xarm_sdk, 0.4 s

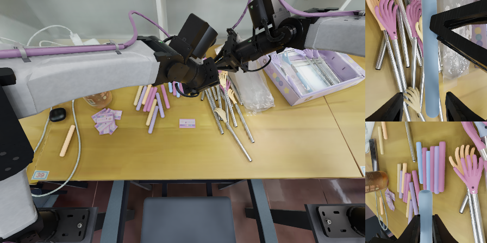R 444 -50 134, 21 69 -69, 1 -71 -71, 11. L 377 -32 126, 37 -55 -75, 1 -80 60, 40. Camera 43 60 530, 45 -1 -89, -1 -100 1
right.set_servo_cartesian([443.9, -50.5, 134.1, -134.2, -8.8, -8.3])
right.set_gripper_position(103)
left.set_servo_cartesian([376.8, -32.3, 126.2, 141.4, -17.2, 13.7])
left.set_gripper_position(375)

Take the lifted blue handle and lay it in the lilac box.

right.set_servo_cartesian([463.4, -178.7, 131.2, -144.0, -12.7, -4.7])
right.set_gripper_position(0)
left.set_servo_cartesian([399.5, 34.8, 117.2, 167.9, -24.7, 9.0])
left.set_gripper_position(163)
